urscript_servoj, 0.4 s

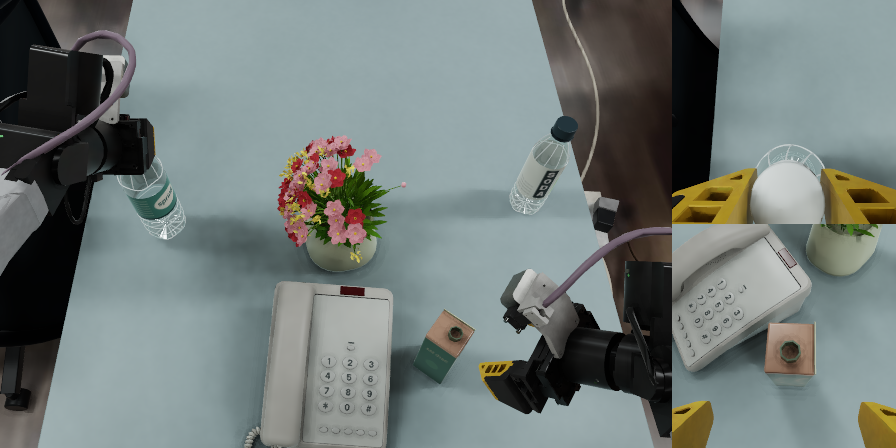R joints -4 61 50 -51 -38 -49, 248 -224 181, 41 60 -69, 82 -58 -1, 73. L joints -11 105 98 -40 -4 -8, 498 230 228, 68 -5 -73, -3 -100 4, 31. Camera 0 2 854, 52 -5 -86, -2 -100 4
servoj([-0.0754, 1.0721, 0.8705, -0.8875, -0.6668, -0.8537]) # right
rq_move(56) # right
servoj([-0.1853, 1.8400, 1.7163, -0.7017, -0.0618, -0.1411]) # left
rq_move(170) # left

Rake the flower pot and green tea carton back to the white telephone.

rq_move(54) # right
servoj([-0.1799, 1.8404, 1.6536, -0.6617, -0.1083, -0.1378]) # left
rq_move(255) # left
